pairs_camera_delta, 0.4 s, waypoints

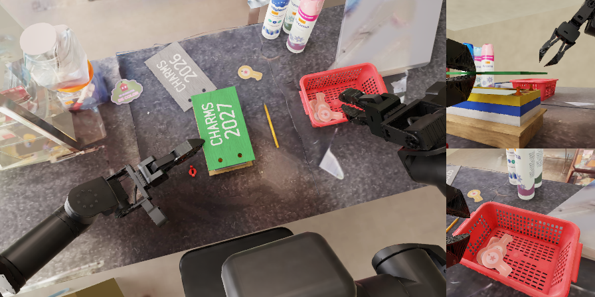R 301 -116 847, -35 -32 88, 42 79 45, 23. L -59 -17 865, 83 -54 14, 0 25 97, 4. Camera 931, 0 -26 -97

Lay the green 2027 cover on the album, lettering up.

R: position x=-1 y=+0 z=-1 rotation rx=+0.2 ry=+0.0 rz=+0.0 grip=+1 | L: position x=+0 y=+1 z=+5 rotation rx=-0.1 ry=-0.2 rz=+0.0 grip=-4
